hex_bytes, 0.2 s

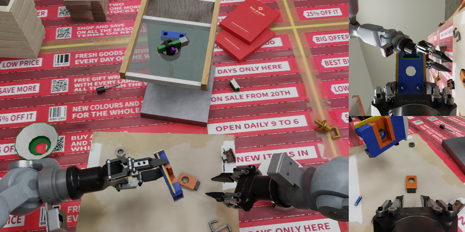R 84 808 299, -65 71 28, 40 0 92, 36. L -19 706 302, 98 -11 14, 9 99 9, 64. Camera 840, 0 86 51, 100 0 0

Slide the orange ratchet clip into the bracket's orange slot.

8057FA80D800800800A5A7FD7FA7FF800800800857
